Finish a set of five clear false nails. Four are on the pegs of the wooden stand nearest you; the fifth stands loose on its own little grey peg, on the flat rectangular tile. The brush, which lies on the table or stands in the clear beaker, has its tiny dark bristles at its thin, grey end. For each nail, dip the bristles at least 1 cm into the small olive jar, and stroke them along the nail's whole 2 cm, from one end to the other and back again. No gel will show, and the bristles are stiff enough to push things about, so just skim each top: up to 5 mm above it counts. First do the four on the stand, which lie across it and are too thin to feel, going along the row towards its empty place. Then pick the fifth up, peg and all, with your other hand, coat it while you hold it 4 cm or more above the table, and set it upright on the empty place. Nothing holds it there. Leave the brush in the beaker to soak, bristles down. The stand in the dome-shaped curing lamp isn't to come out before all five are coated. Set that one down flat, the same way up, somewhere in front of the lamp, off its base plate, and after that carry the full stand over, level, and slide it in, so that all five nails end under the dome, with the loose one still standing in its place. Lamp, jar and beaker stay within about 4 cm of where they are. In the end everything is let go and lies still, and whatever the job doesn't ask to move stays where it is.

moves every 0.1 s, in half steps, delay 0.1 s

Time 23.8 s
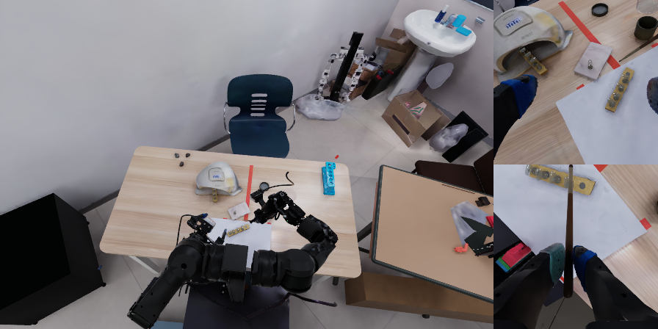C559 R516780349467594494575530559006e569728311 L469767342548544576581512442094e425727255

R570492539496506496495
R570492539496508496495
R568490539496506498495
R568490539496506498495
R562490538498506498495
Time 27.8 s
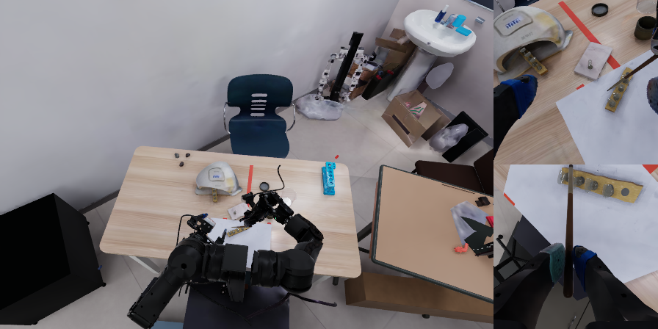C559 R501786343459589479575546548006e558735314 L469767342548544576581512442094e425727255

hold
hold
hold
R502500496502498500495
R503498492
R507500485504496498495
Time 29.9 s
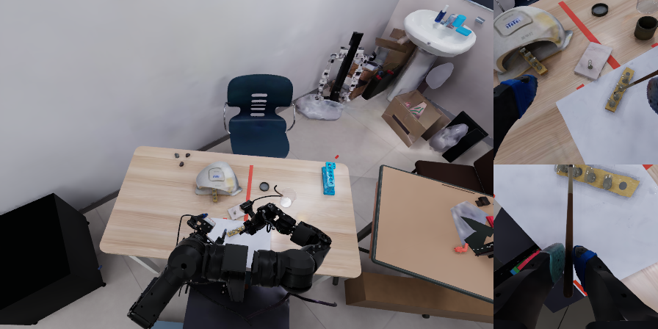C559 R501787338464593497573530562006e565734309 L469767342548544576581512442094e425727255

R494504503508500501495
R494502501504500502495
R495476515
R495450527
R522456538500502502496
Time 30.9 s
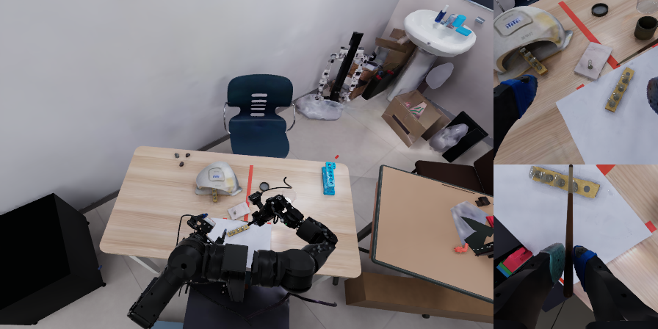C559 R511781346466594496573529561006e569730310 L469767342548544576581512442094e425727255

R566492542496508496495
R568492539496508496495
R566490538496506496495
R568490537496506496496
R566490540494504499495
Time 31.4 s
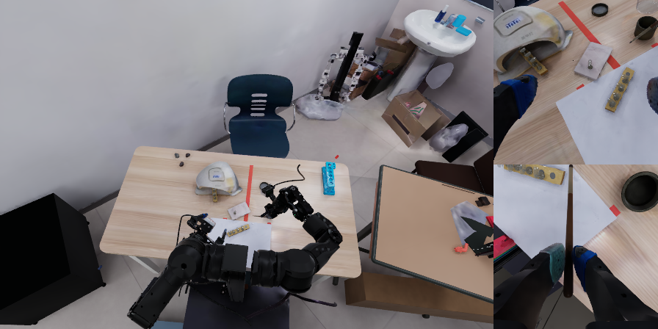C559 R527779354468595493576530557006e571726311 L469767342548544576581512442094e425727255

R568490541494504499495
R558492538496506498495
R543514530498506498495
R539536526498504496495
R525550512496502498495
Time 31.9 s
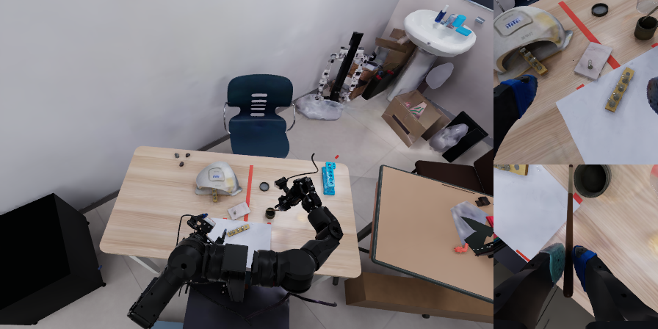C559 R541781362470595490578530554006e570724314 L469767342548544576581512442094e425727255

R508554497
R499536494
R499522494
R501476506
R501442510500504500495
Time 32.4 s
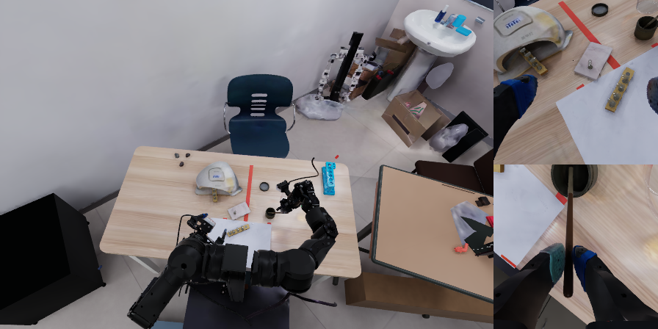C559 R543788361471595488579531553006e568725315 L469767342548544576581512442094e425727255

R476438504500504504495
R453452493499502506495
R432480483495498509495
R426500481493498511495
R424512479491500511495
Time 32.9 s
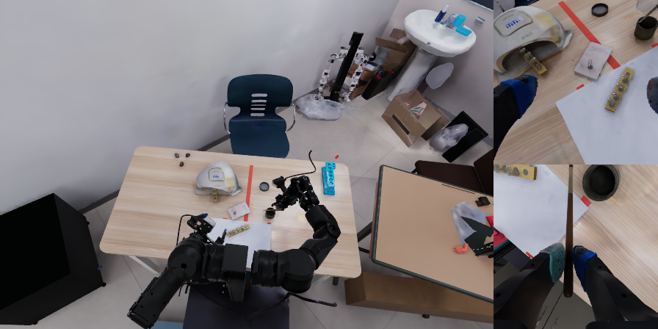C559 R532779359467593486579536550006e568724316 L469767342548544576581512442094e425727255

R444508485495500509495
R444506485495500509495
R434506482493502509495
R424508479493500511495
R428510479491500511495
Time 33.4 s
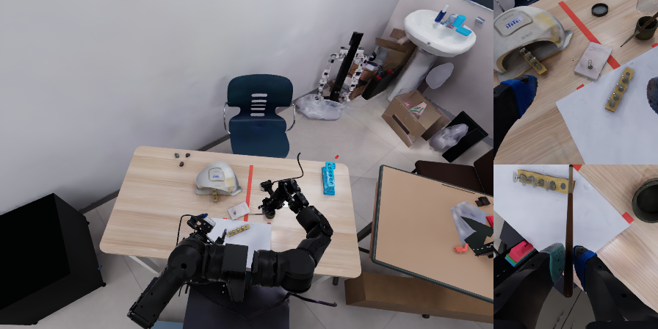C559 R517781355460590482577544547006e563728317 L469767342548544576581512442094e425727255

R436510482491502509495e466528499
R444510485493504507495e466526497
R463506490495504507495
R485512487
R497516486
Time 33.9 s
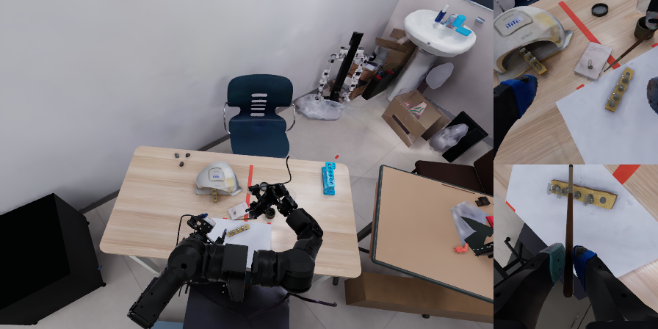C559 R505784351455586478575550544006e557733317 L469767342548544576581512442094e425727255

R498518482
R501510490
R503504490502500498495
R503500490504498496495
R503498490
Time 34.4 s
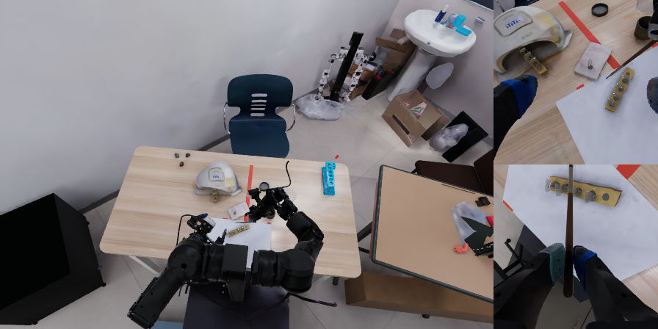C559 R505786348456587478575549544006e558734315 L469767342548544576581512442094e425727255

R501498490504496498495
R505500489504496498495
R503500488504496498495
R503500490504496498495
R501498494
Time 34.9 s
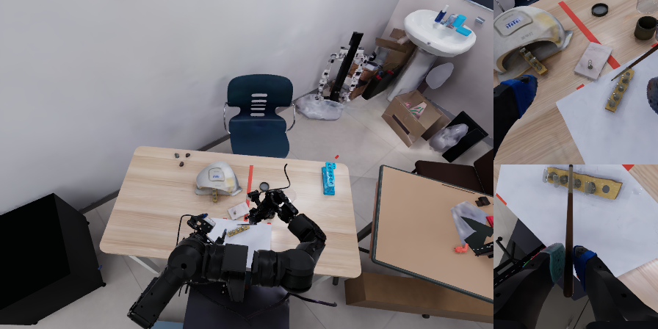C559 R506786346458589480575546548006e560734313 L469767342548544576581512442094e425727255

hold
hold
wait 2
R501500494500498498495
R505500487
R504500483504496496495
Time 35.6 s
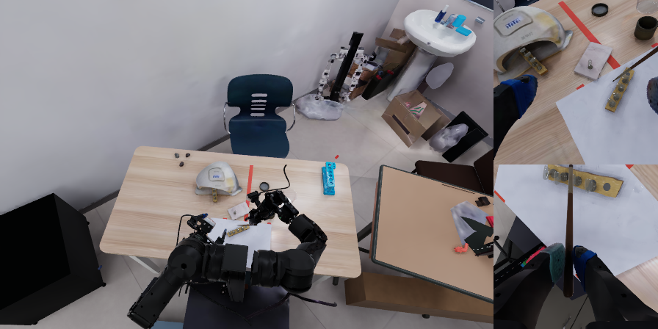C559 R506786345459589480574545549006e561734312 L469767342548544576581512442094e425727255

R506498481506494495495
R502496480506492497495
R506498479508492495495
R504500480506494495495
R502498482504494498495
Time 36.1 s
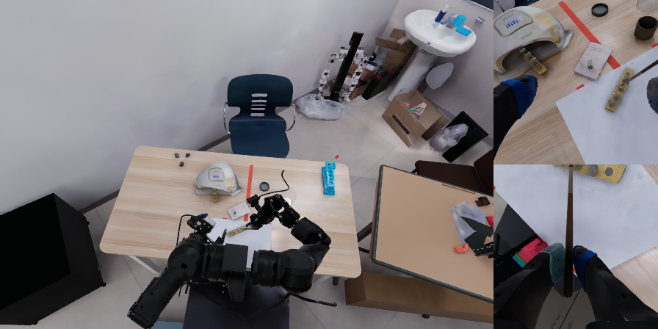C559 R508786340464592482573539556006e564734310 L469767342548544576581512442094e425727255

R503500490e512488503
R501500494502498498495e511486505
R502500502506500497495
R495498507508500499495
R495500507510500499495
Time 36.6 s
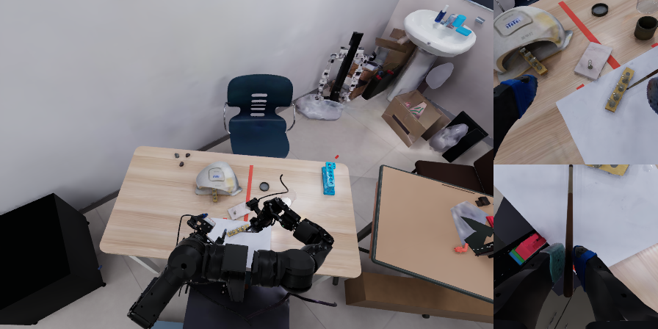C559 R508786338466593485573536558006e566733309 L469767342548544576581512442094e425727255

R491502507512500499495
R489502507514500501495
R490502505512500501495
R490504505512500499495
R491504507512500499495
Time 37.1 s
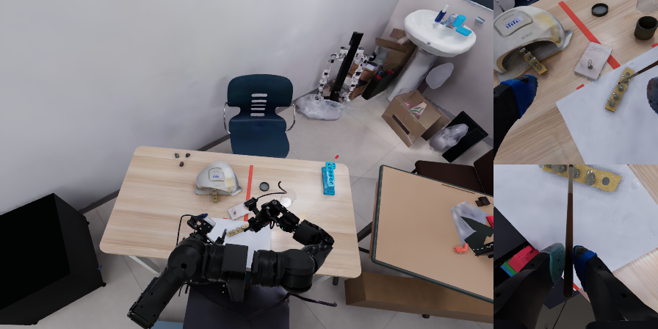C559 R507786341467594496574528561006e566733309 L469767342548544576581512442094e425727255

R490502503508500501495
R492500501
R497474514
R503450530
R528456543502504502495
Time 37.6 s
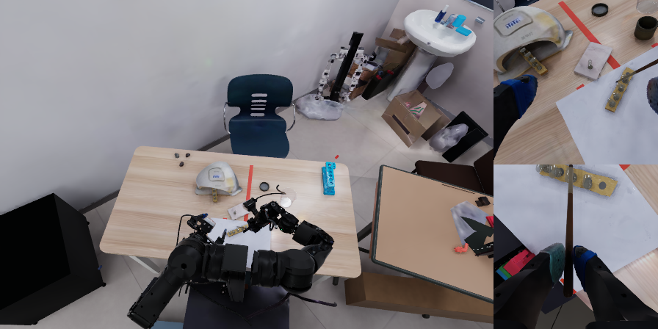C559 R507783343468595498574527562006e567732309 L469767342548544576581512442094e425727255

R552478543500504500495
R574496537493506495495
R551498527494506497495
R547492531496506498495
R557492533494504499495
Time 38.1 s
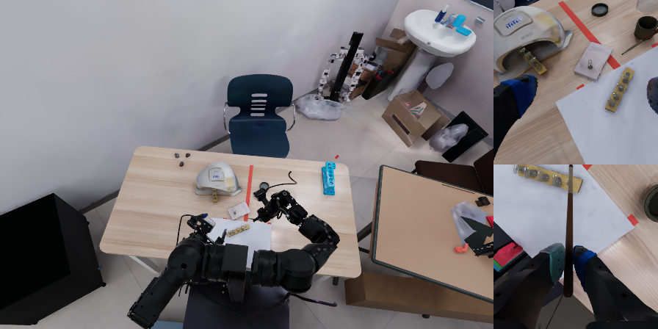C559 R518780350467594495575529560006e570728311 L469767342548544576581512442094e425727255

R574492541496508496495
R547494528498506498495
R545494526496506498495
R553492531494504501495
R564490542496506498495
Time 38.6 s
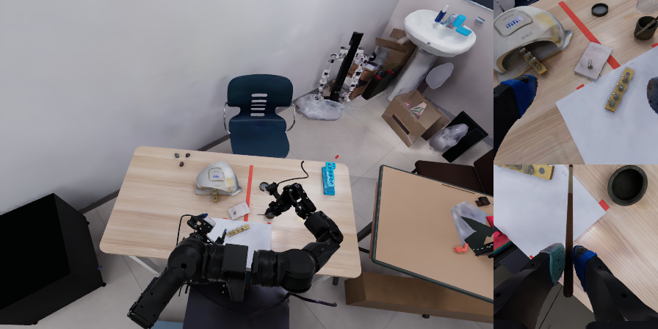C559 R532779356469595492577530556006e571725312 L469767342548544576581512442094e425727255

R560510538496506496495
R553530533496504496495
R530524519
R512534503496504500495
R498548496
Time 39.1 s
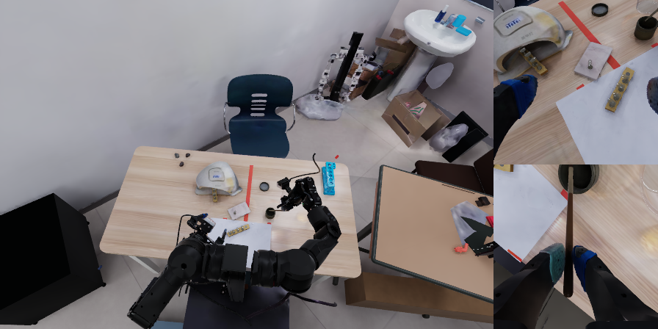C559 R543783363471595491579530554006e569724315 L469767342548544576581512442094e425727255

R497540494
R499524494
R501478506
R501444510500502502495
R479436506502500502495
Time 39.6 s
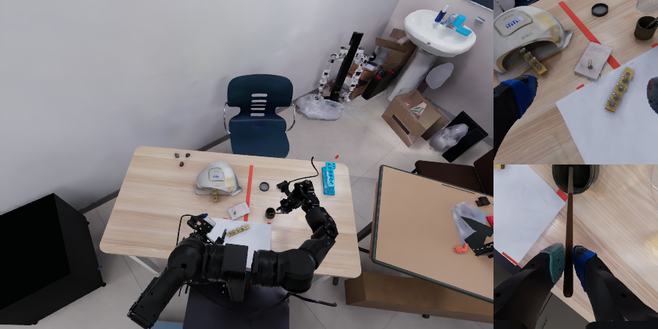C559 R542785361470595488579531553006e568725315 L469767342548544576581512442094e425727255

R461448496502496500495
R438478486500492504495
R428500485501492506495
R424512483499492506495
R450510485498492502495
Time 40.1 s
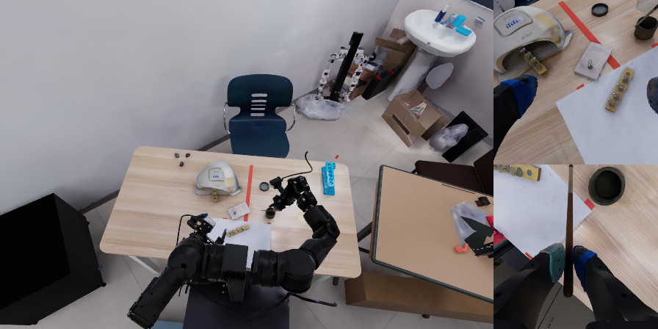C559 R530779359469594488577533555006e567725316 L469767342548544576581512442094e425727255

R450506487500494502495
R438506486500494504495
R428508483498492504495
R430508483498492504495
R438508484498494504495
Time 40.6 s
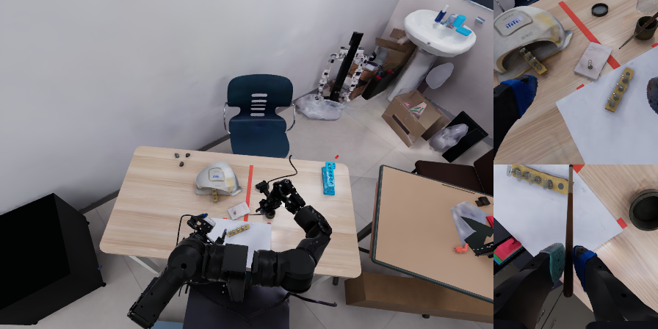C559 R516781356468594485573534559006e563728318 L469767342548544576581512442094e425727255

R444508483498494504495
R463504490
R483512488
R498518484
R502520480
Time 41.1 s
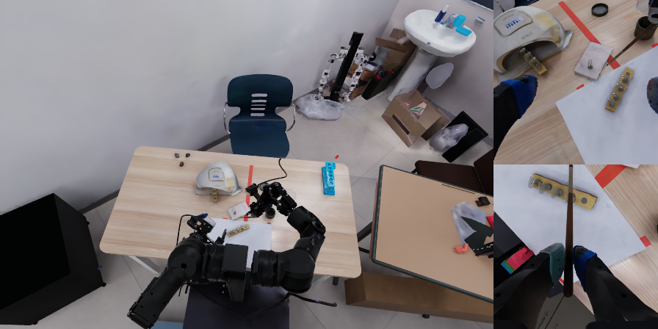C559 R508784352466593484571536561006e559730318 L469767342548544576581512442094e425727255

R503512490
R503502492498502502495
R505496491496504504495
R507498489496506502495
R505498489
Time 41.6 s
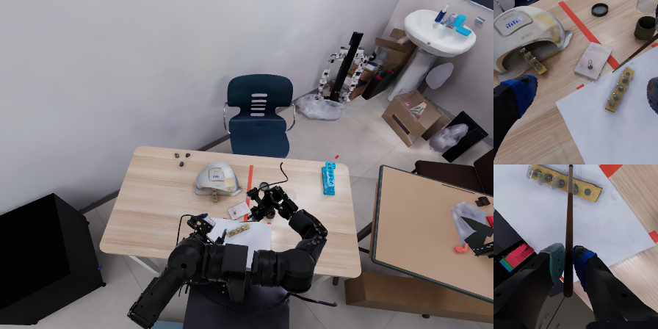C559 R510785349466592483572537559006e561731316 L469767342548544576581512442094e425727255

R505500489
R505500491498504502495
R502498498
R500498500
hold
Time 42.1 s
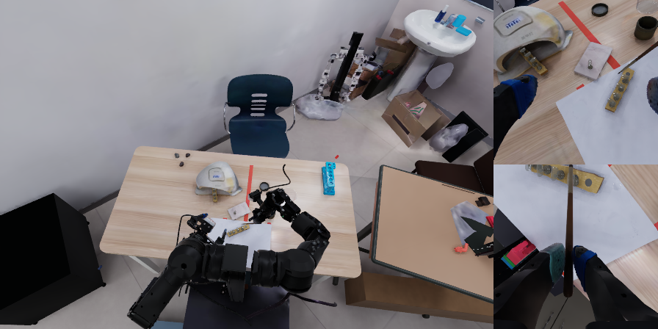C559 R511786347465592483573538557006e563731314 L469767342548544576581512442094e425727255

hold
hold
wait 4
R504500496
R507500491498502502495
R509502485496504502495
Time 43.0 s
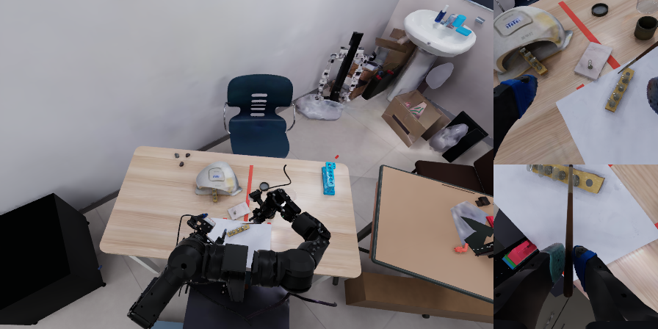C559 R512786347464592482573539556006e564731313 L469767342548544576581512442094e425727255

R508502483496504502496
R510500481496504502495
R512500483496506502495
R511500485496506502495
R507500485
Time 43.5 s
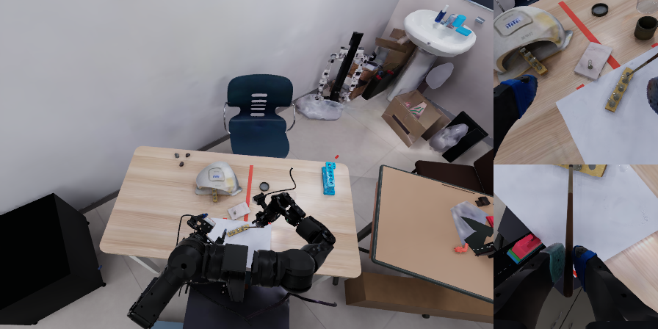C559 R514786342461590481575543551006e567731310 L469767342548544576581512442094e425729256

R505500489 L509514511490502505493
R503500494498502500495 L516528521483502508493
R500500500500504502495 L526534538479502510485
R496502502502504504495 L529542547473500515488
L522524536483500508494
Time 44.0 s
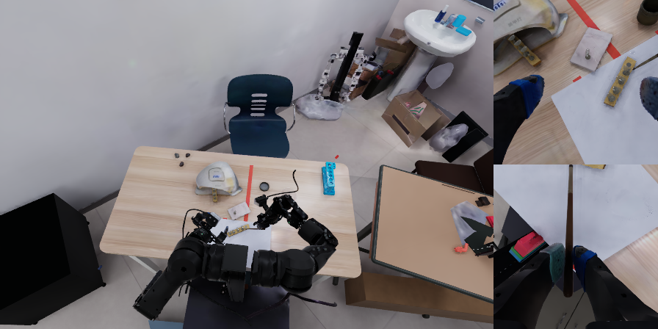C559 R515786341459590482575544549006e569732308 L473775347543561567579510440077e427736264

R496502502500506504495 L526524536483502508487
R495504507503510508495 L528544539473502515488
R498504504503508506495e496514484 L526526536483502508494
R496504502503508506495e494516484 L524526536481504508488
R492504505503508508495 L526544538471504515488
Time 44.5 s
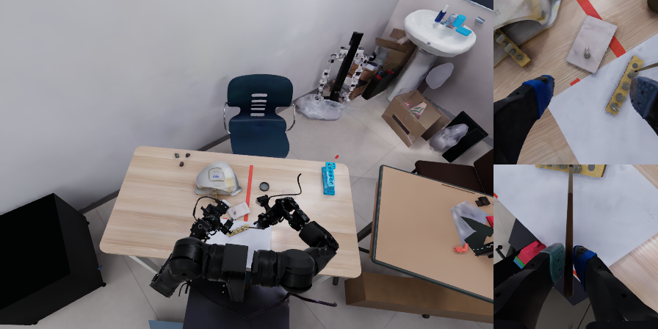C559 R514787342454588487577547544006e569733305 L478783355537576553578506437060e434747282

R490504503503504506495 L526528536483502510493
R494504505502506504495 L525528534481502510487
R494506505503508506495 L526544538472502517488
R494504503500506504495 L522528536481502510494
R496502500500504502495e491516487 L517534530485502508490
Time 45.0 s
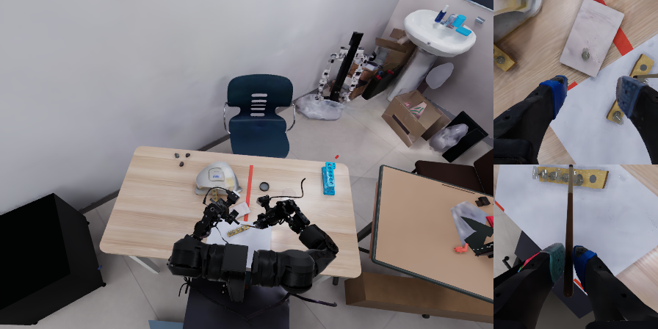C559 R512788343449586491577549541006e569735303 L485790365530587538577502436042e443751298

R496502502502504502495e489516487 L517556528481502512490
R492502499 L519552526483502512495
R491476511 L509546513490502505500
R492452525502496500495 L500552504
R518458536504492496495 L498536498
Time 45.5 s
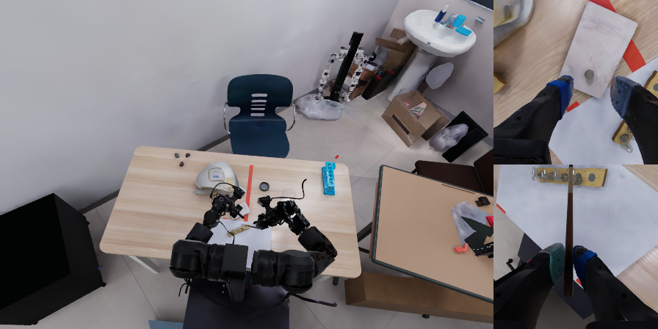C559 R513785345449586492578549539006e568736303 L487802370525592529576500435032e450751307

R546478538505492491495 L501516494
R568492535503494486495 L504502498
R546496522501498490495
R545496524501498490496
R557496527501492486495
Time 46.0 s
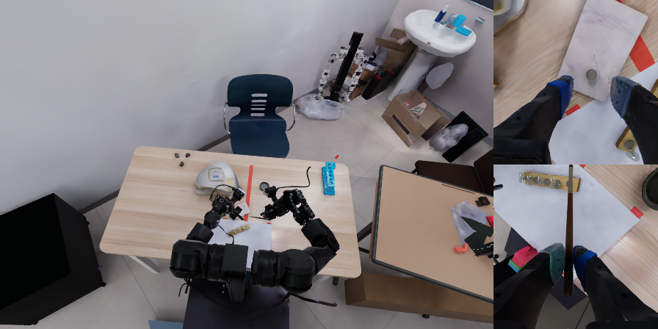C559 R523781351456589491578543545006e569731307 L486804369524593528576500435032e450751307

R565494532500492484495 Le492496505
R559494528501494486495 Le491496507
R549496523501494490495 L496500502
R538496522501496492495 L492498505
R532498517499496492495 L496498504
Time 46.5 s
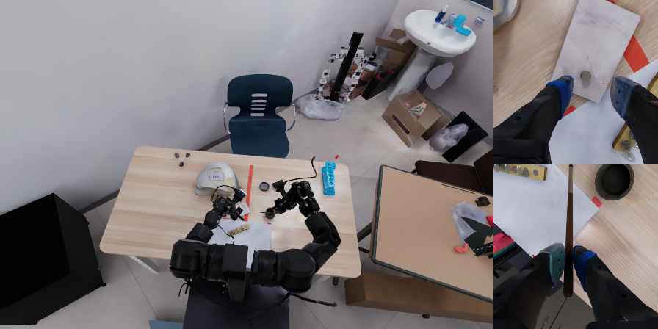C559 R536779358465593490579535550006e570728311 L488804368525593527575499434032e449750308

R525498514499496492495e504478516 L496500502
R511500507e505480512 L496500502
R513498507 L496500502
R519498506 L496500502
R519498508500500496495 L496500502
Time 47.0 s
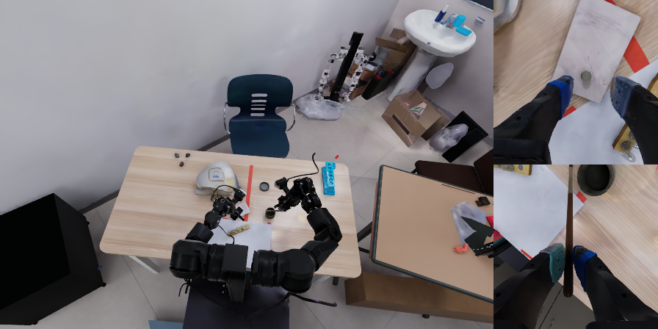C559 R539779360468594490579532552006e570725314 L488804369525593527575499434032e449750308

R517498506
R515498509500498496495
R513500507
R508500503
hold
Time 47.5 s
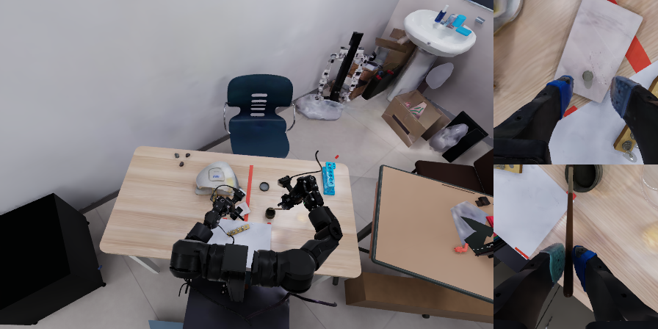C559 R543778362470595490580531552006e570724314 L487804369525593528575499434032e449750308

hold
hold
L500510500
L500516500
L498518498
L500516498
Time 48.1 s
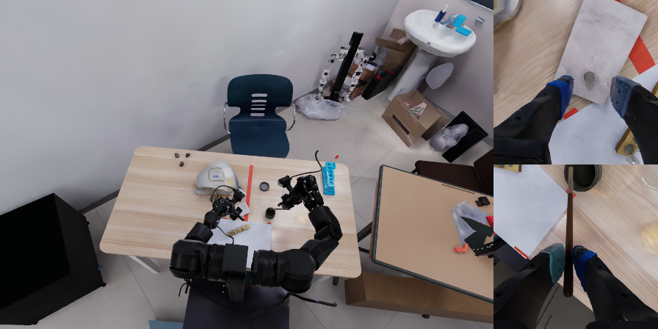C559 R543778362470595489579531552006e570723315 L487806369525593528576499435032e449750308

L502514500
L502510498
L504510498
L506512497500504500500
L506510497
